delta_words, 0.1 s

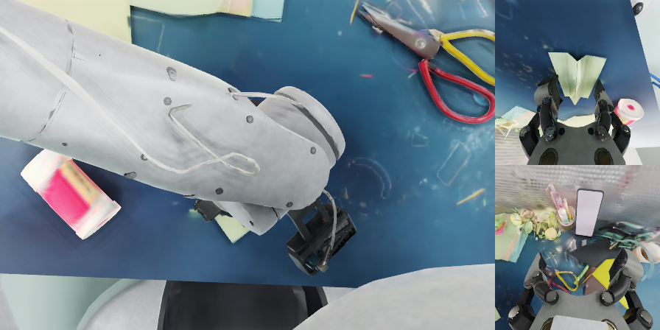R 440 652 319, -11 57 81, 99 1 13, 121. L 102 823 71, 0 100 0, -71 0 -70, 63. Camera 838, 15 98 11, 99 -15 0

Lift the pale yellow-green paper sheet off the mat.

L right 1 up 7 tipaway 0 close 1
